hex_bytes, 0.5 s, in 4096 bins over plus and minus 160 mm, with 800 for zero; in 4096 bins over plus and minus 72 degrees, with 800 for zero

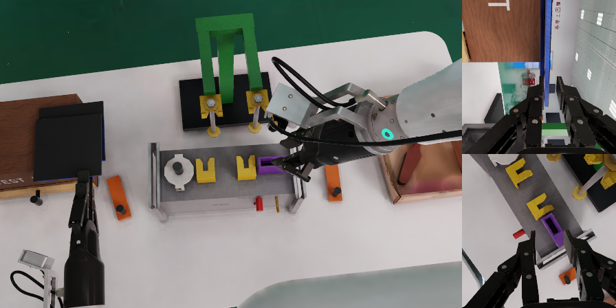R 88 711 259, -39 91 18, 42 0 91, 33. L -279 819 248, -10 -1 99, 0 -100 -1, 16. Camera 980, 0 94 34, 100 0 0

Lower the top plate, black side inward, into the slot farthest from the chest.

800800800800800800AB08067F4802805801802CED
